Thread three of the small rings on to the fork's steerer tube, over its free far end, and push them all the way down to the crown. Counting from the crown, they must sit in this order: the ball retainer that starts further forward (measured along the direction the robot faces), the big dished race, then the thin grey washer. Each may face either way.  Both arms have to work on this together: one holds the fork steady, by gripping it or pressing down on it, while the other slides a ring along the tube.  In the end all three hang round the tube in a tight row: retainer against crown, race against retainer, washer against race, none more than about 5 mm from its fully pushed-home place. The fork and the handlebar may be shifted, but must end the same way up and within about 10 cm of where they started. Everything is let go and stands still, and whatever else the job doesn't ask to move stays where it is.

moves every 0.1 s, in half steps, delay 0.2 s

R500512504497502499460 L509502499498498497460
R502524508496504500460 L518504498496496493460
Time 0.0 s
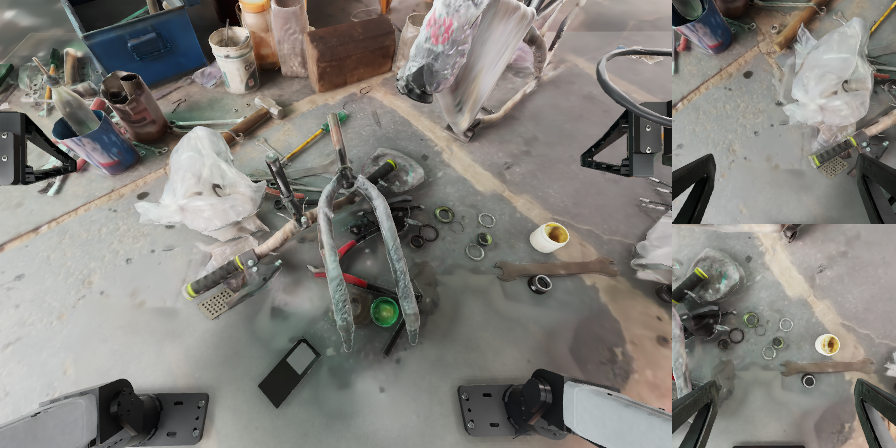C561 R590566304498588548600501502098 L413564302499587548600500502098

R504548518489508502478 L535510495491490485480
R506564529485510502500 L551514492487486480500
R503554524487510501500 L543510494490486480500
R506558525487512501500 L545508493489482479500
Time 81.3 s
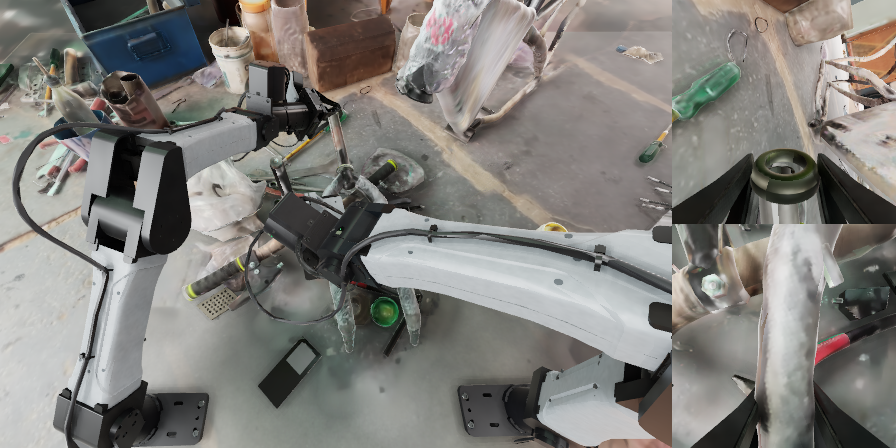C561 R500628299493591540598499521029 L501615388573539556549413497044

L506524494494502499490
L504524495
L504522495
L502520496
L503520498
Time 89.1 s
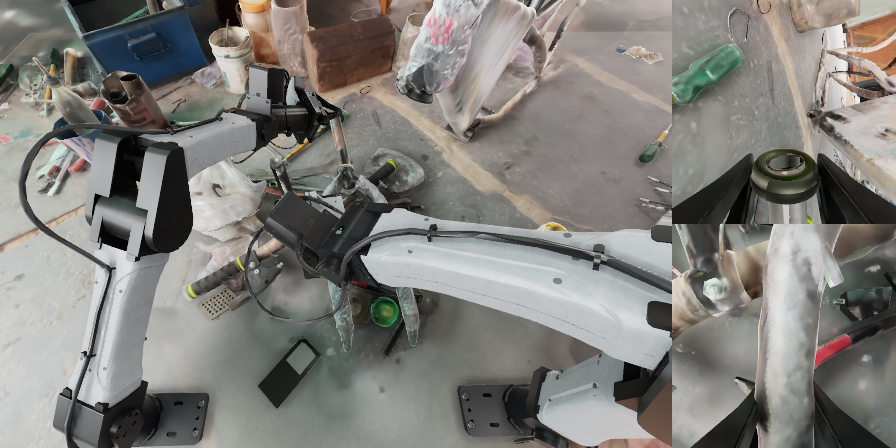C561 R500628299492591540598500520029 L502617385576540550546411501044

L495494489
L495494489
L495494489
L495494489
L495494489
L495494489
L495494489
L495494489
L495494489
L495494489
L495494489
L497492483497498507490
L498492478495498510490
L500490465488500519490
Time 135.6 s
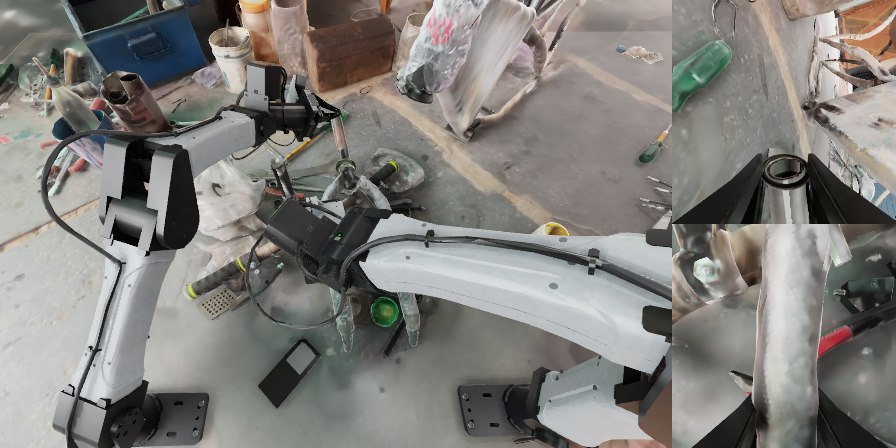C561 R501630297493592540598499519028 L503617387583537542542409496031

L503500482494504501490
L503500482494504501490
L503500482494504501490
L503500482494504501490
L503500482494504501490
L503500482494504501490
L503500482496504500490
L503500482496504500490
L503500482494504501490
L503500482494504501490
L501500483494504501490
L501496483494504501490
L500494481494506501490
L500492481493506500490
L498488482494506501490
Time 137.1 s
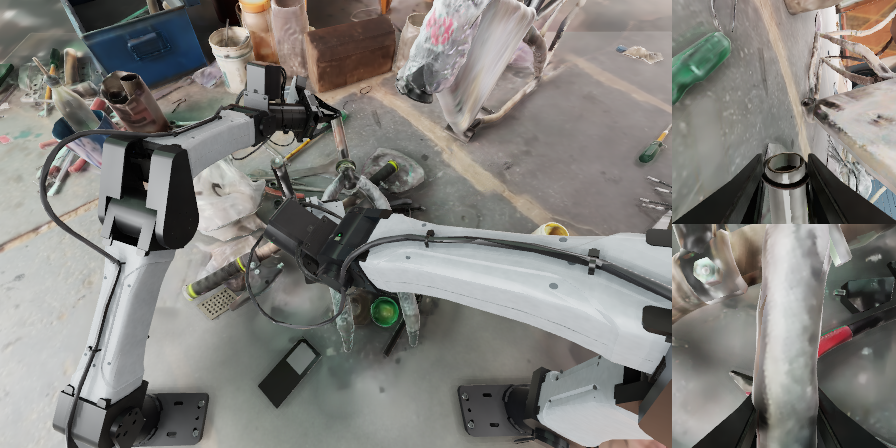C561 R501630297493592540598499519028 L503617386583537541542409497031

L498488482496504500490
L498490482
L499490484
L498492485
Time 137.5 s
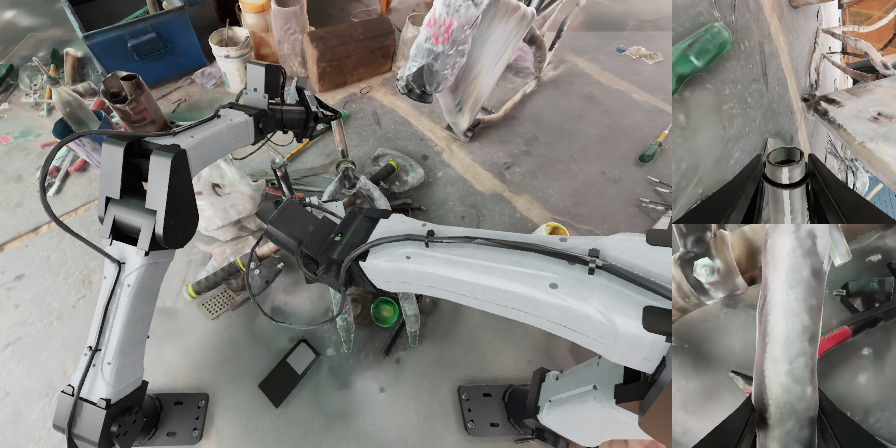C561 R501630297493592540598499519028 L503618385584538539542409499031

L497492488
L497492488
L498492489
L498490489
L498490489
L498490489
L498490492
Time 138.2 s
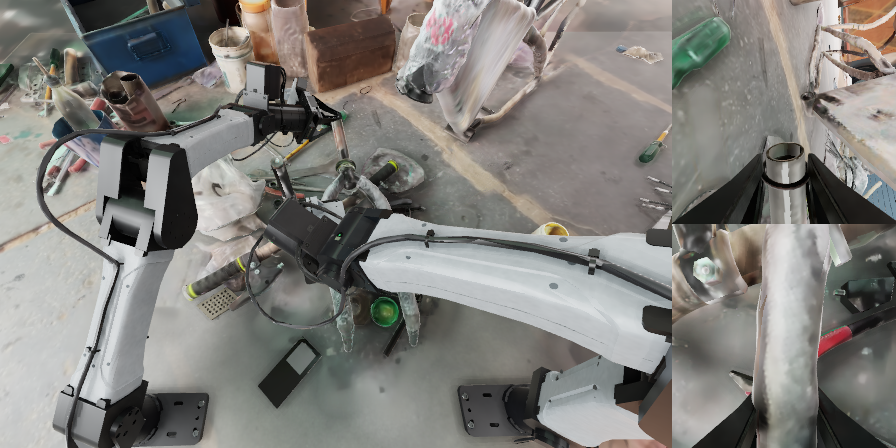C561 R501630297493592540598499519028 L503618384584538538541409499031

L498490497
L497490499
L497490499
L497490502
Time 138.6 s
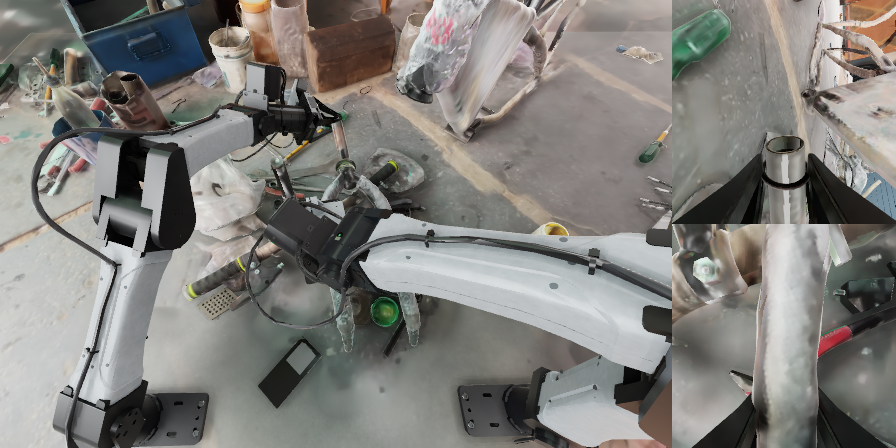C561 R501630297493592540598499520028 L504618383584539537542409500031

L497490502
L497490502
L497490502
L498490504
L498490504
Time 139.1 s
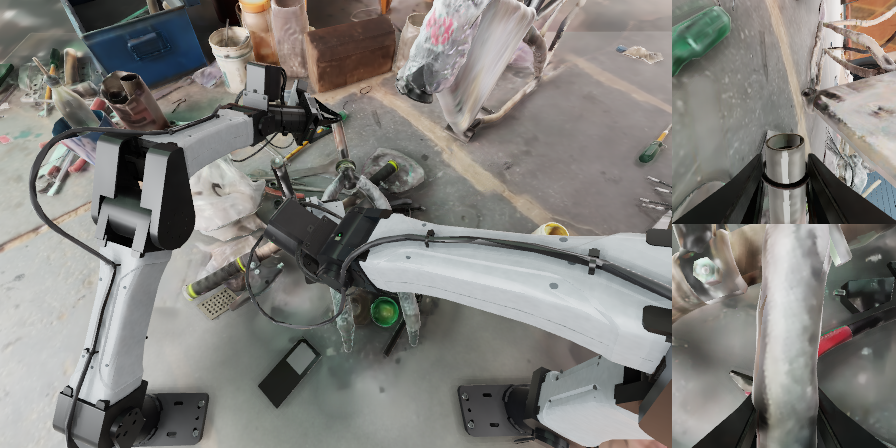C561 R501630297493592540598499520028 L504618382584539537542409500031

L498490504
L499490498500500504490
L501490494499500506490
L504490483497500511490
L507490477496502517490
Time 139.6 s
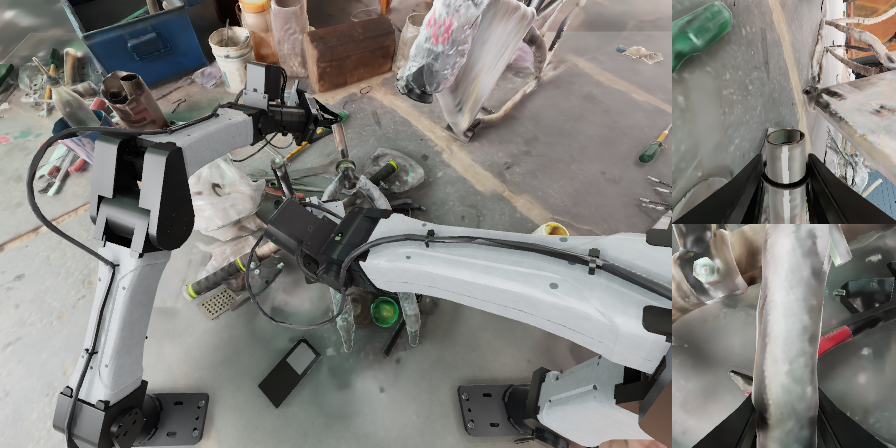C561 R501630297493592540598499520028 L504618381584541535543410502031

L509490469494502520490
L509490469496502524490
L510490466498502527490
L510488466502500529490
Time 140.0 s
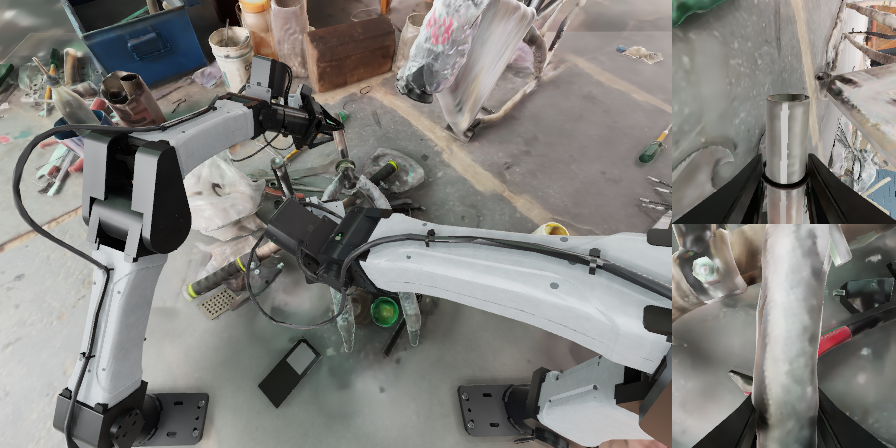C561 R501630297493592539598498520028 L505618374580553528553415509031

L509490469504498533490
L509490469507498534490
L500500500500500500490
L500500500500500500490
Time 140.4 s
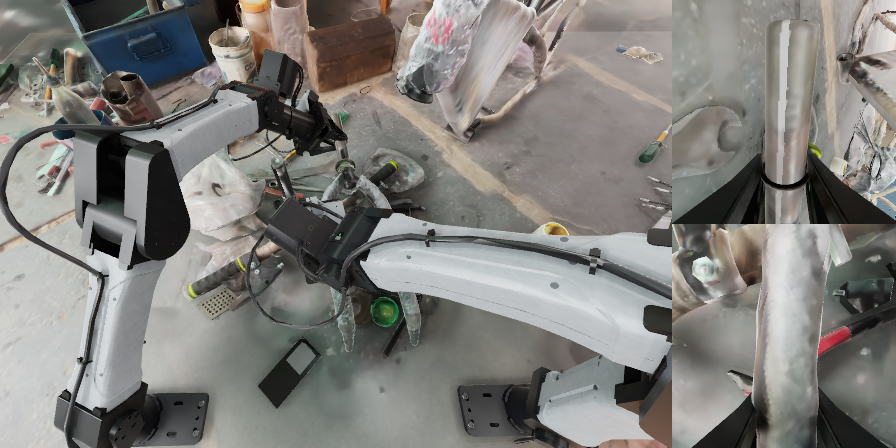C561 R501630297494592539598498520028 L506619366574563523562423513031

L495504510499500494490
L494502513
L494502513
L497500511503496501490
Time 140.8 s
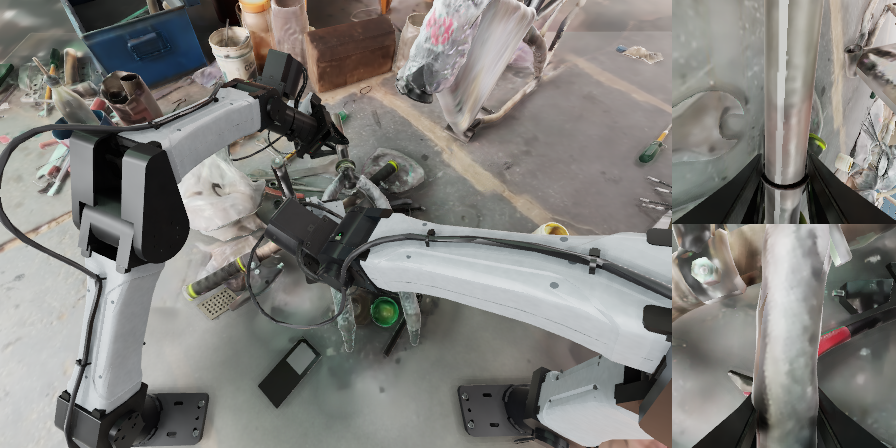C561 R501630297494592540598498520028 L507619364572565522564425513031

L498498508504496507490
L498496501507494515490
L501492497510492524490
L501494494511492526490
L501494494509492523490
L501494494509494518490
L502494492507494515490
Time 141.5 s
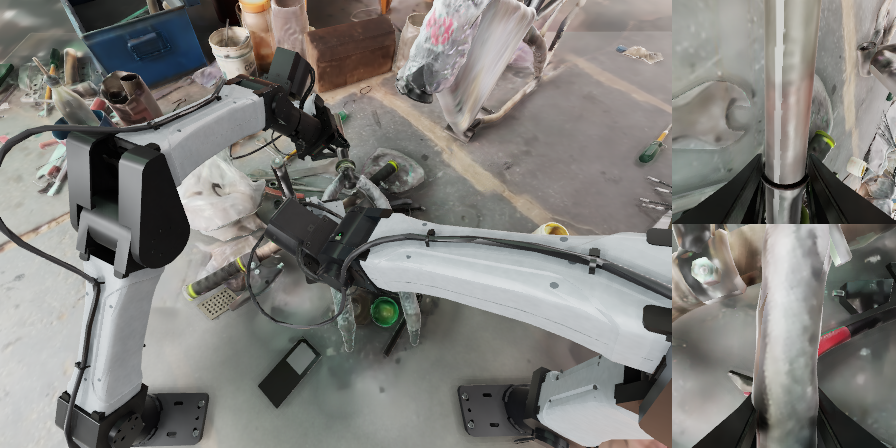C561 R501630297494592540598498520028 L507619361563574525573433513031

L501494494505496509490
L501496494502496508490
L502496492502498508490
L502496492502498508490
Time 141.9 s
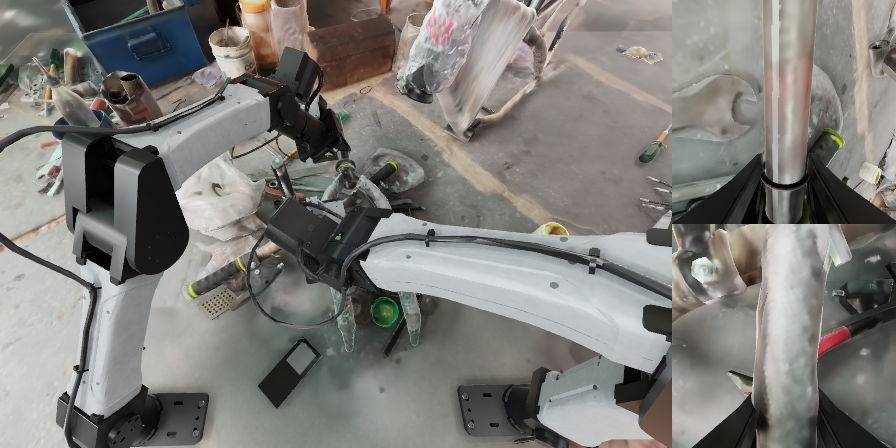C561 R501630297494592540598498520028 L507619359558577526577437513031

L502496492501498506490
L501496494503496505490
L501496497
hold
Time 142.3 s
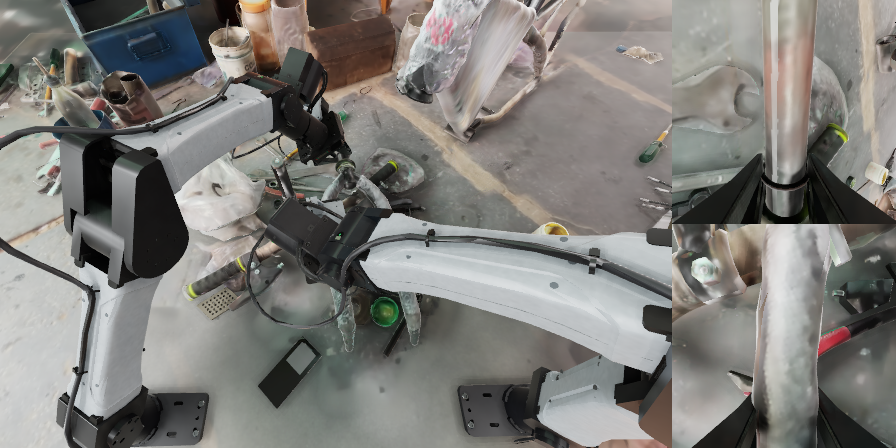C561 R501630297494592540598498520028 L507619357556579525579440513031

L499496506
L498496508
L498496508
L498496508
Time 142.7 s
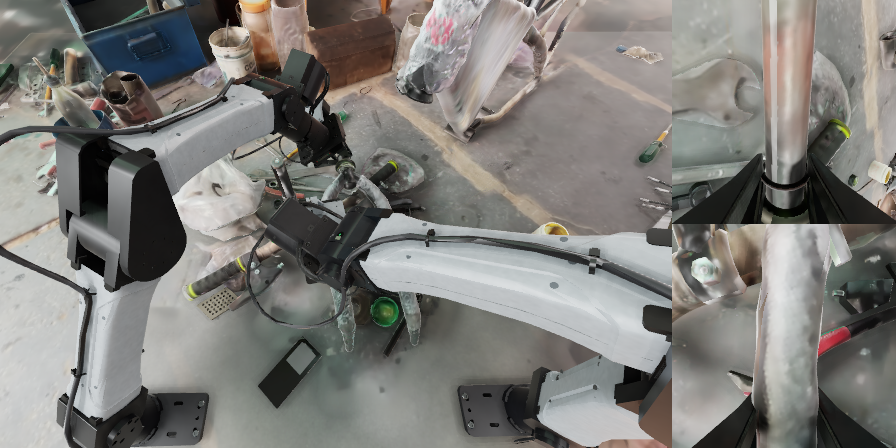C561 R501630297494592540598498520028 L508619356555579525579441513031

L500496507
L500496507
L499496506
L499496506
L500496504
L500496504
L500496504
L500496504
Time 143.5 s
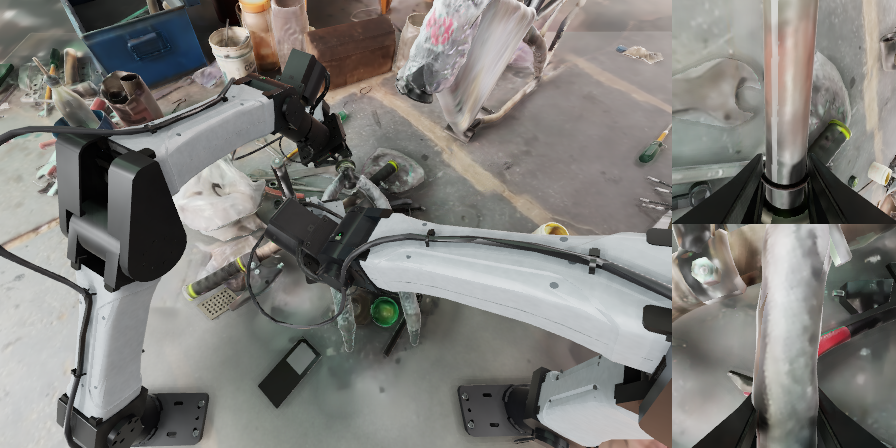C561 R501630297494592540598498520028 L508619356555580526579441514031

L500498504
L500498504
L500498504
L499498503
L499498503
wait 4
L499498503500500500520
L499498503500500500520
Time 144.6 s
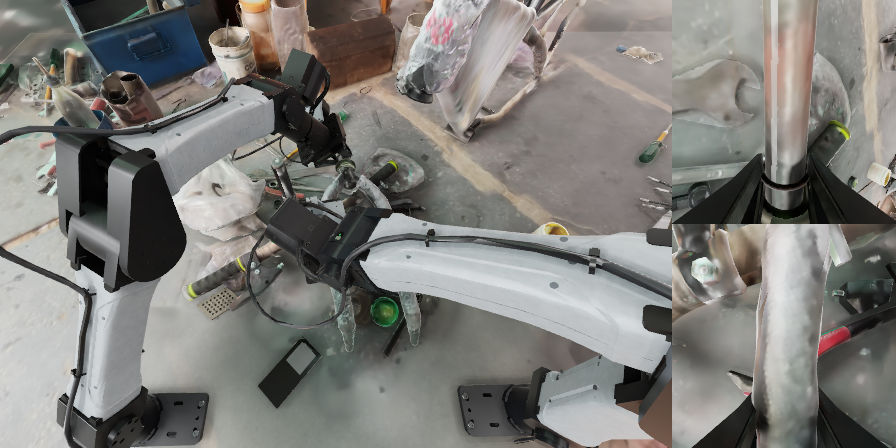C561 R501630297494592540598498520028 L508619356555579526579441514031

L500498500500502500512
hold
hold
hold
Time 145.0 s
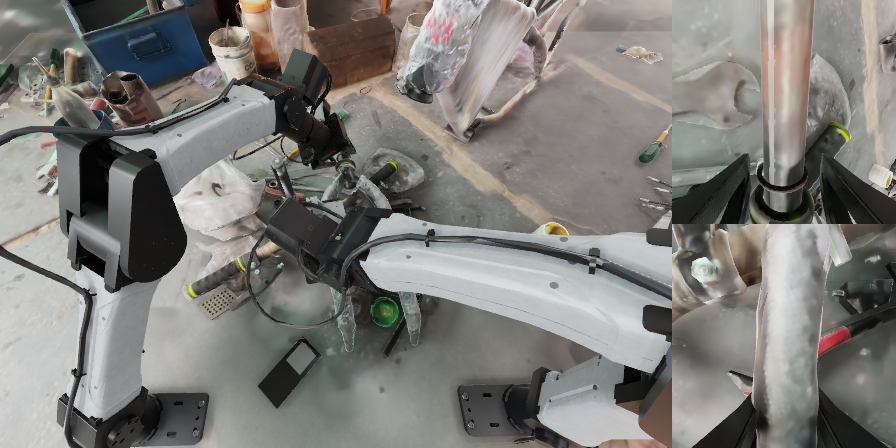C561 R501630297494592540598498520028 L508619356554580527580441513050

L497498502
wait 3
L504498510
L502500515500504500500
L502506518
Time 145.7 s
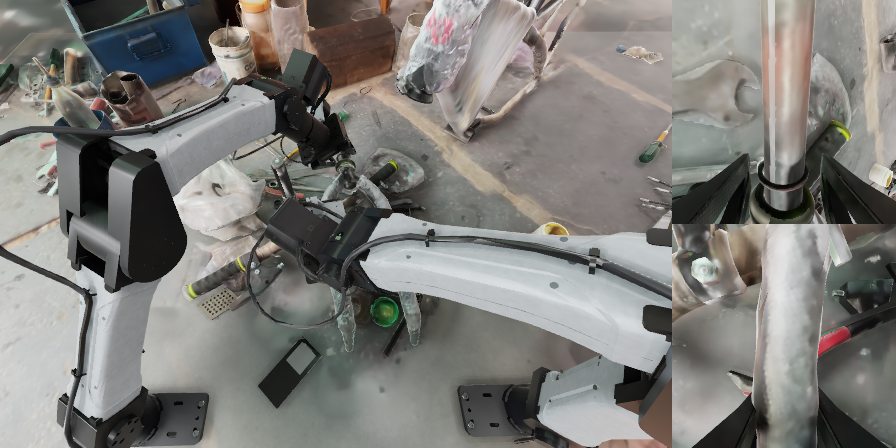C561 R501630297494592540598498520028 L508618356554580527580441513050

L498510513
L495510515498502501500
L494508518498504501500
L493508523
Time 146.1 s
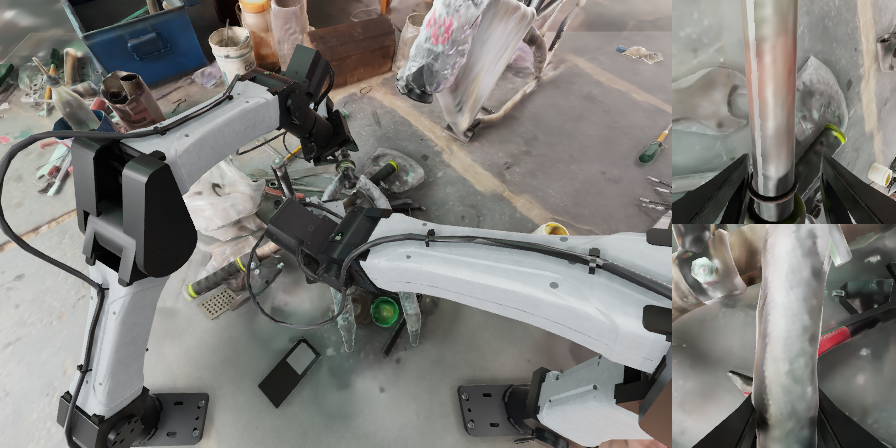C561 R501630297494592540598498520028 L509618358555580525580442511050

L493510519
L493510511
L493506507
L494506506
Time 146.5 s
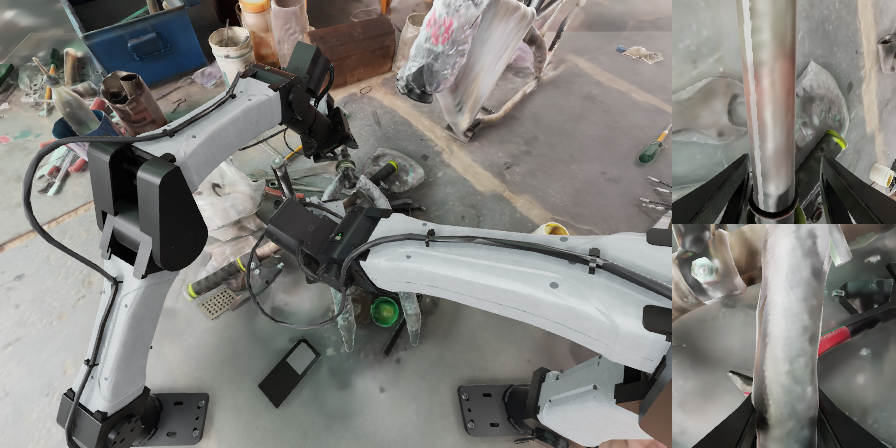C561 R501630297494592540598498520028 L509619360555580524581442510050

L494506506
L493508504
L495506503
hold
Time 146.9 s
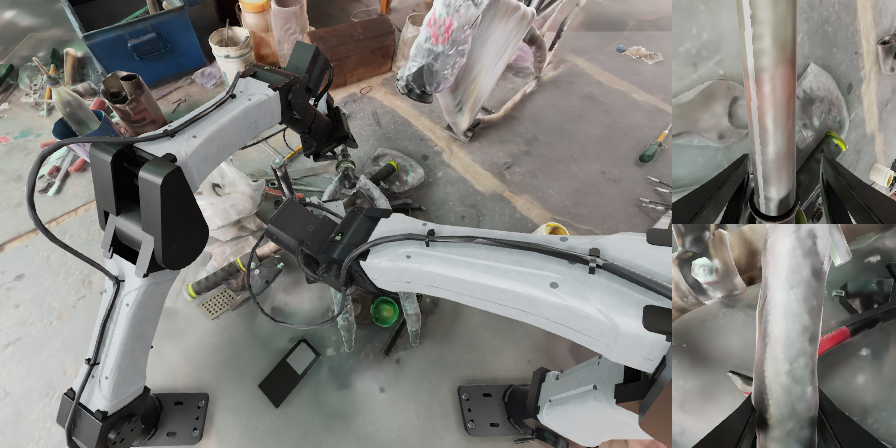C561 R501630297494592540598498520028 L509619361555580524580442510050

hold
hold
hold
L502498499500500500477
L502500499500500500477
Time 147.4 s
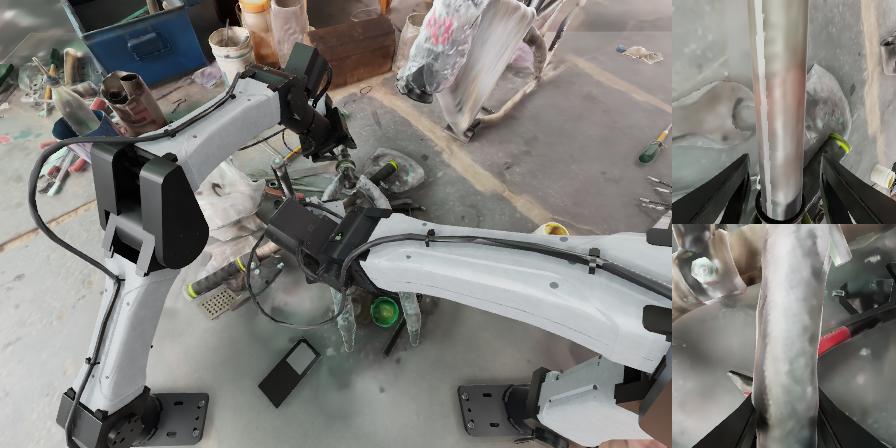C561 R501630297494592540598498520028 L508620361555580524580442511050

L502500499500500500489
hold
hold
hold
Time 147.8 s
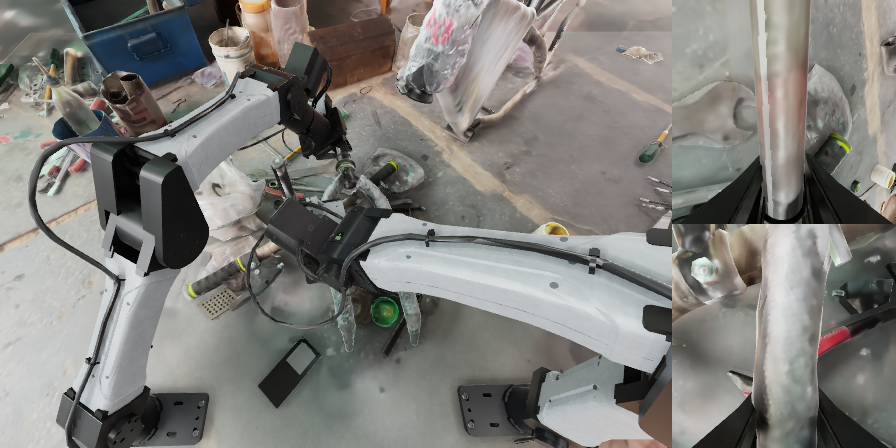C561 R501630297494592540598498520028 L508620361555580524581442511027

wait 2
L501500494
L503500489
L502502480
L501498471
L499488463
L499490461
L499490468
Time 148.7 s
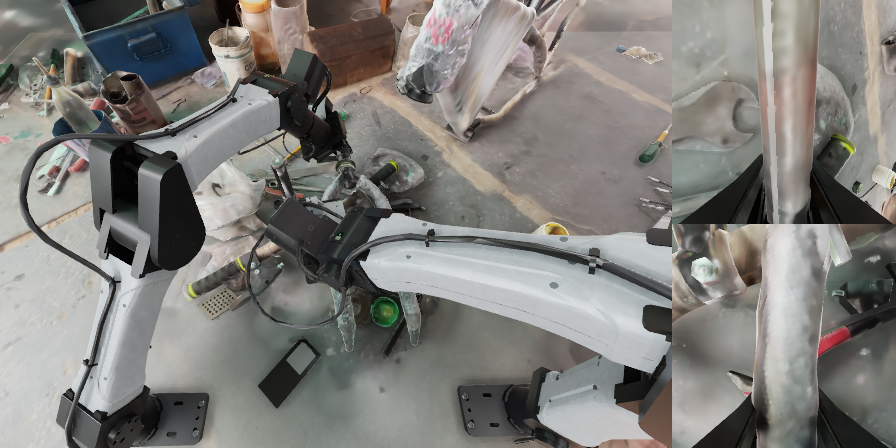C561 R501630297494592540598498520028 L509622359556579524580440510027

L497490472
L498488473
L497490469
L499490468
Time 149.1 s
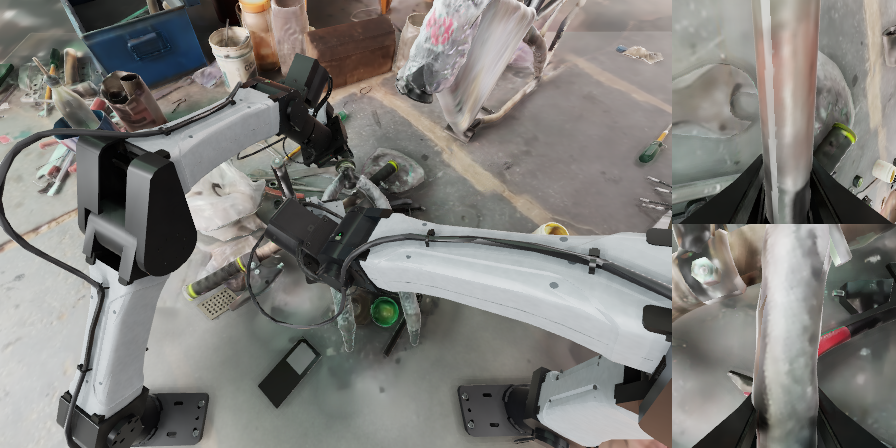C561 R501630297494592540598498520028 L509622357557579524580440510027

L498490466
L500490465
L500490465
L501490467
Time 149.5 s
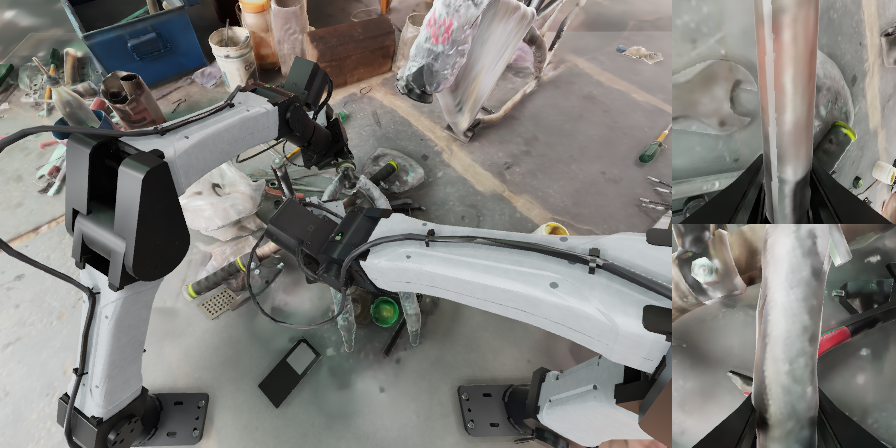C561 R501630297494592540598498520028 L509622356556578527579440510027

L502490468
L502490468
L502490468
L503492470
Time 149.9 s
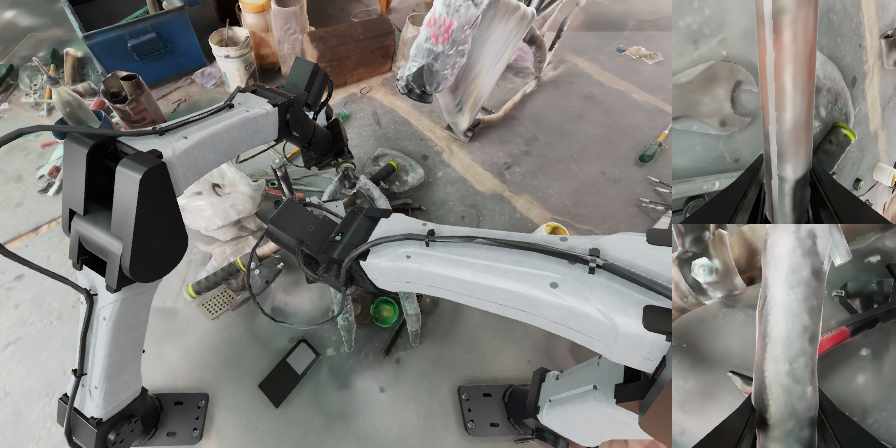C561 R501630297494592540598498520028 L509621356555579528580441510027

L503492470494504501500
L504492472494504501500
L504492472496504500500
L506496475
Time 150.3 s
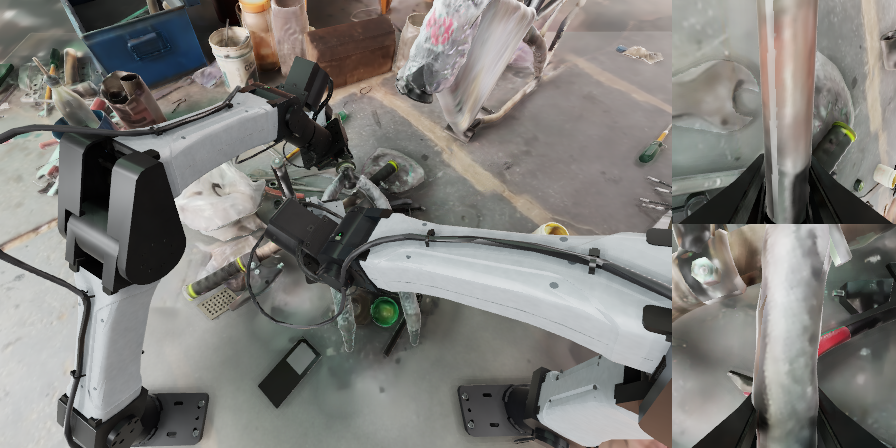C561 R501630297494592540598498520028 L509621356555579528580441511027

L507500477
L510502482496504500500
L510504482496504500500
L511504484
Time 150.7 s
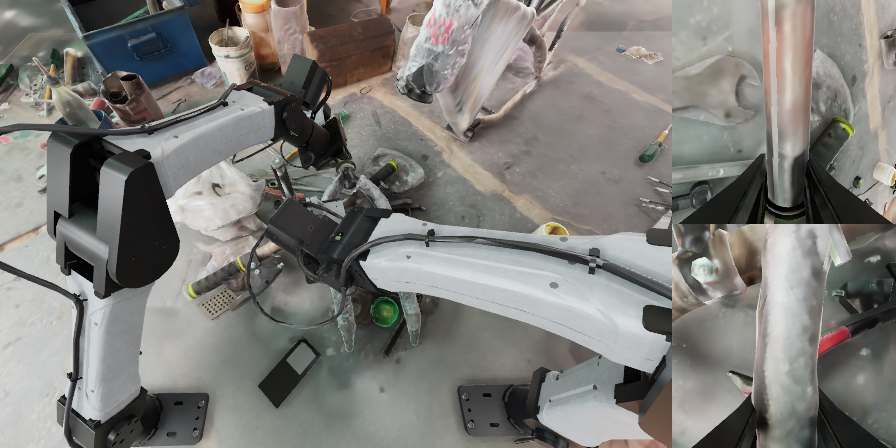C561 R501630297494592540598498520028 L508620355554579528580441511027

L511504484
L509504485
L509504485
L509504485496504500500
L509504485496504500500
L509504485
L509504485496504498500
L509504485496504498500
R501500502501502502540 L510504489494504499533
R500500500501502502540 L509504495494504499533
R503494501503502501525 L509494506501504497515
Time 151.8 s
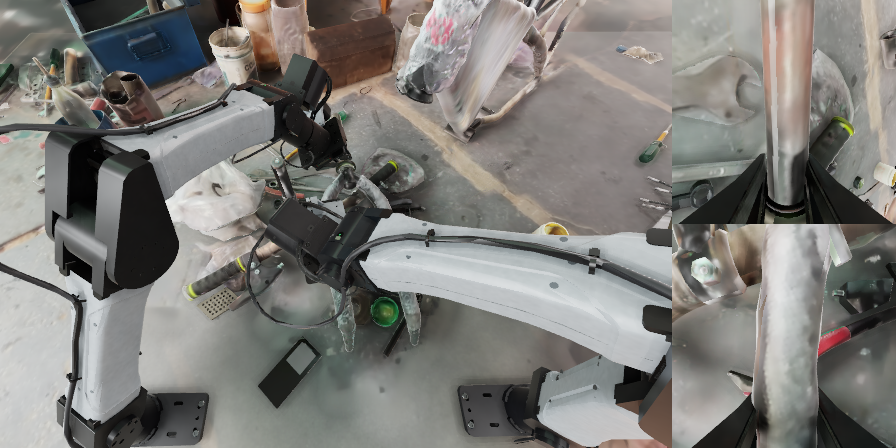C561 R501630297493592539598499520045 L507620353553581527581443512044

R502484503 L499482529507502496500
R503468498 L479460539510498496500
R506454491 L471438537512496497500
R507422481504504502500 L474410530514494496500
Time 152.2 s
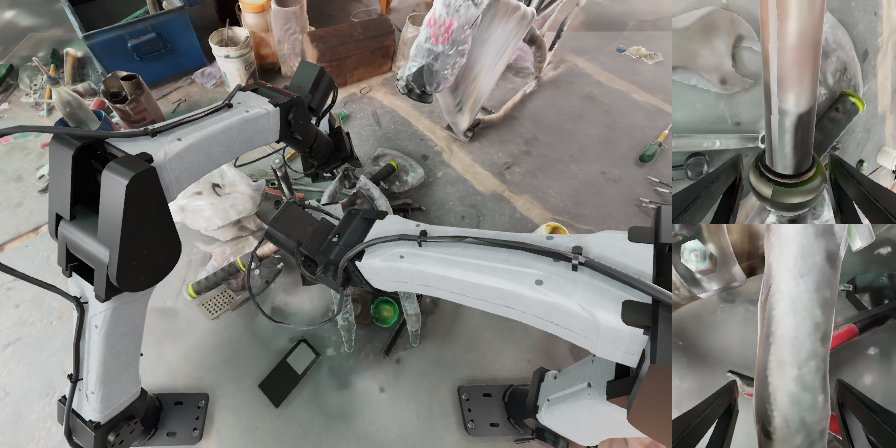C561 R501632297494593537598498520070 L510620347554582518582444512059

R499392472507502507500 L478376530518494496500
R488370472511502514500 L485358537524494493500
R483362476512502516500 L490358541527492490500
R484390486513504513500 L489398542525492491500
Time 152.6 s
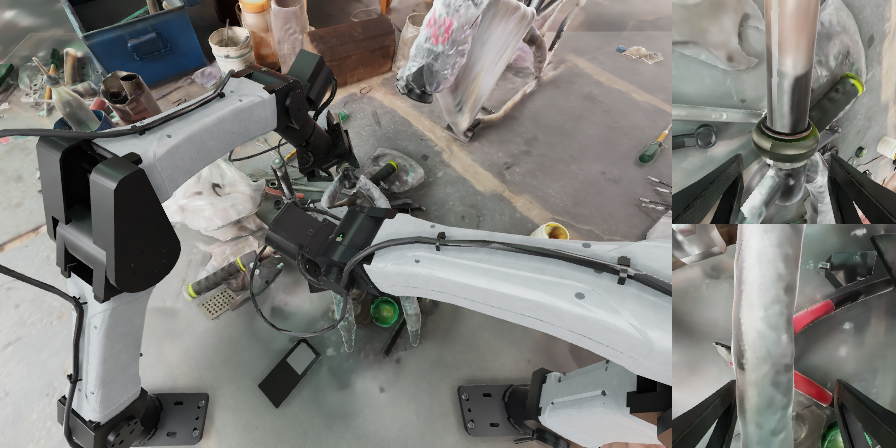C561 R505624290499594534598494521070 L508612344552584513583446514059

R485420495513504513500 L486436542522492494500
R490444499511504510500 L485460540516492495500
R494448499508504509500 L485464540516492495500
R493442500509504511500 L485464540517492497500
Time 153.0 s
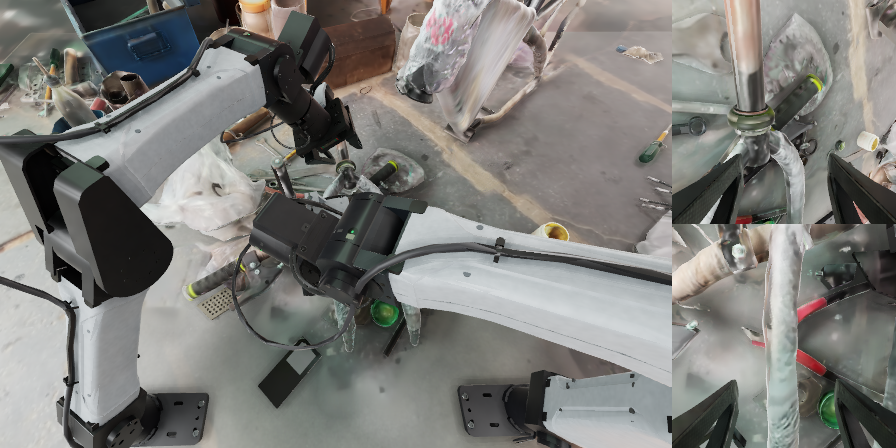C561 R504614287497593536598495521070 L508604345554583517582444512059

R489444502509504511500 L485464540517492497500
R489448505509502511500 L487464536514494496500
R490454506511502510500 L486474530511494498500
R491458505510502508500 L487488520507494500500
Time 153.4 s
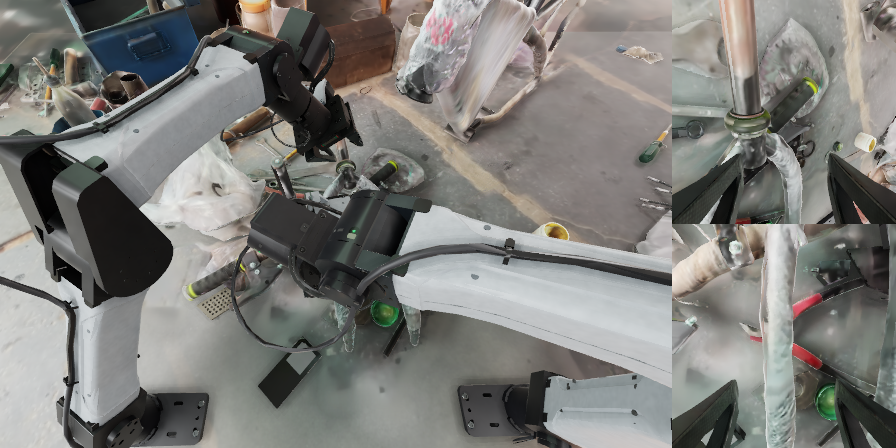C561 R504612287497593536598496520070 L508600347555581521581442510059

R493458504510502508500 L494500509
R493460504508502509500
R493466504508502509500 L501504497
R498478504506502506500 L501504497
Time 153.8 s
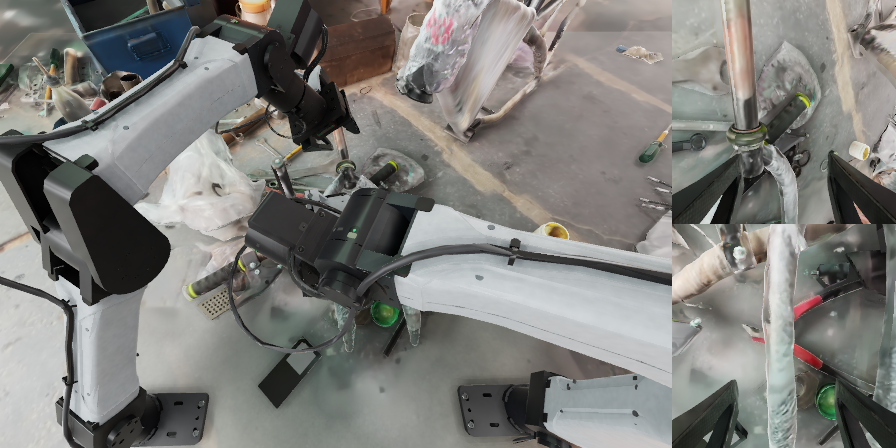C561 R503610287496593537598497520070 L507599350555580525581442510059

R498492501 L501504497
L501502497
L502504496
L502502496
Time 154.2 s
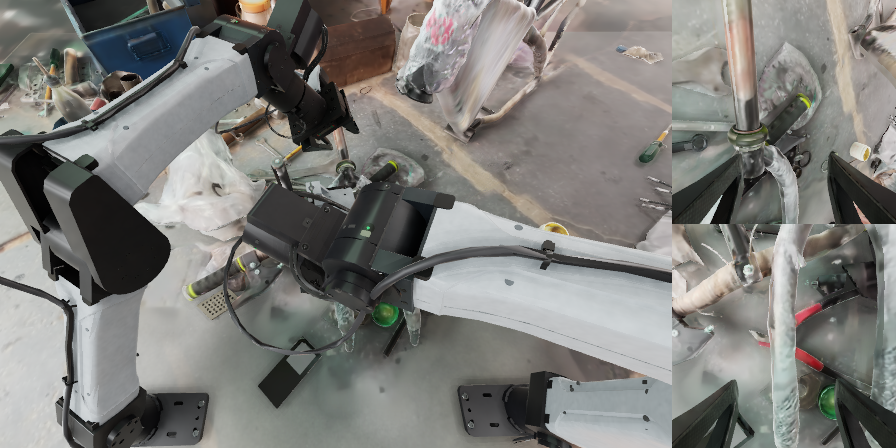C561 R503607288494591540598499519070 L507599350555580525581442510059

L501504497
L501502497
L501502497
L501502497
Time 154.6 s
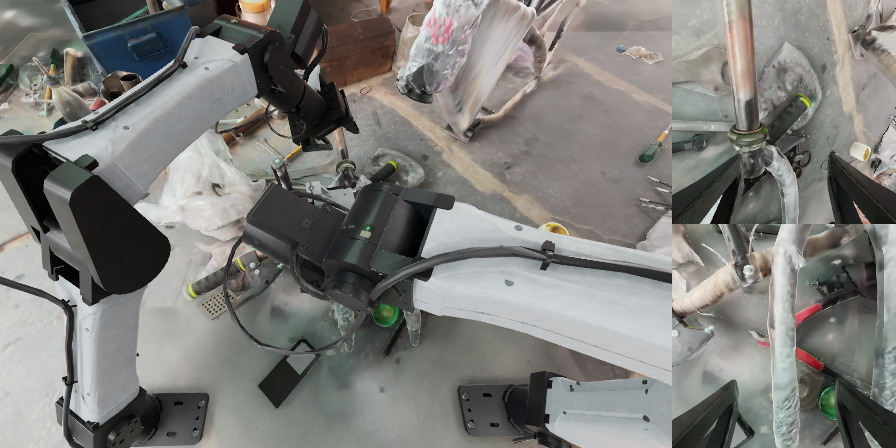C561 R503607288494591540598499519070 L507599350555580525581442510059

hold
hold
hold
hold
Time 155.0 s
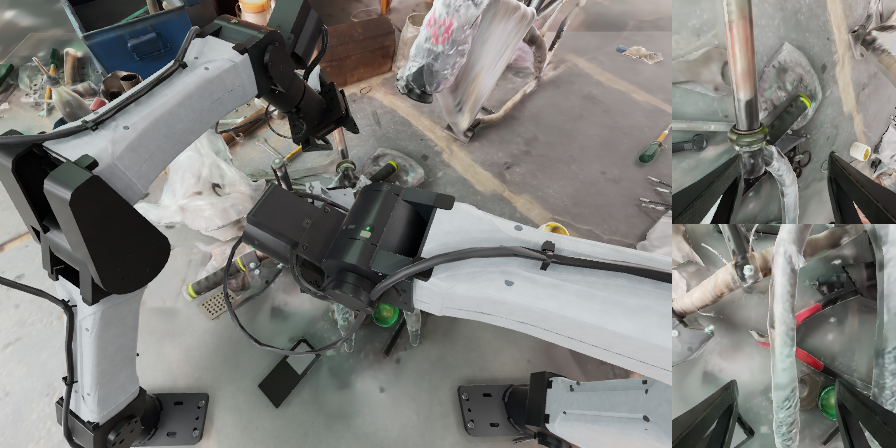C561 R503607288494591540598499519070 L507599350555580525581442510059

hold
hold
hold
hold
